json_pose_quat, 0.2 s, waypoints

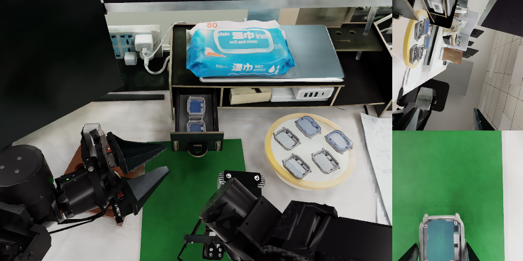R 260 -44 41, 39 15 -91, -4 -98 -18, 37. L 330 59 181, 42 -90 -9, 22 0 98, 47. Camera 72 19 604, 59 -3 -80, -5 -100 0
{"right": {"position": [0.260, -0.044, 0.041], "rotation": [0.086, -0.976, 0.036, -0.196], "gripper": 0.037}, "left": {"position": [0.330, 0.059, 0.181], "rotation": [0.668, 0.702, 0.233, 0.079], "gripper": 0.047}}

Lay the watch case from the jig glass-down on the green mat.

{"right": {"position": [0.259, -0.051, 0.032], "rotation": [-0.007, -0.978, 0.013, -0.210], "gripper": 0.026}, "left": {"position": [0.323, 0.063, 0.181], "rotation": [0.669, 0.705, 0.225, 0.074], "gripper": 0.048}}
